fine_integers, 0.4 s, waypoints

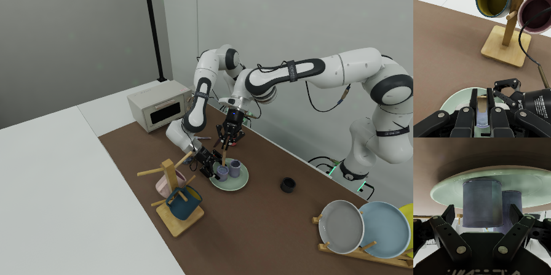R 553 -8 43, -32 76 -56, -92 -39 1, 84. L 550 -9 218, 66 28 -70, 38 -92 -1, 14. Camera 993 370 787, -49 -56 -66, -75 66 0
55269,-814,4339,-19927,13297,10652,8361,55036,-910,21837,-27097,-5312,-11308,1363

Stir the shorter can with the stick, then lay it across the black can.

55360,-957,4293,-19946,13309,10638,8378,55342,-1103,21615,-27063,-5333,-11339,44
